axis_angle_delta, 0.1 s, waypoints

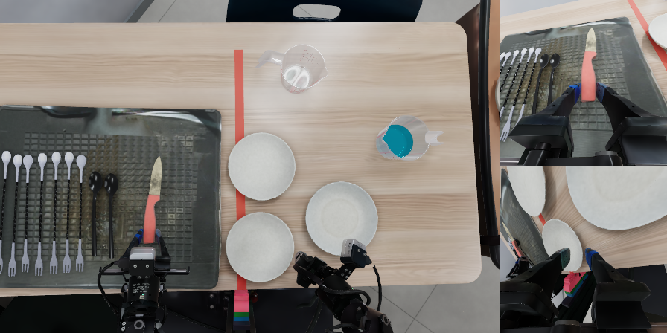R 167 -133 57, 40 36 -84, -42 -75 -52, 24. L 217 184 53, 85 5 -53, -2 -99 -13, 24. Camera 295 11 857, 7 -4 -100, 1 -100 4

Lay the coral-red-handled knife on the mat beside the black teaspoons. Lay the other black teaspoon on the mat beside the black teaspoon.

right position: -3.0 0.5 -1.0; rotation: -0.24 0.96 0.12 1.1; gripper: 2.4
left position: -3.0 4.4 -1.0; rotation: -0.65 -0.09 0.76 5.4; gripper: 0.0
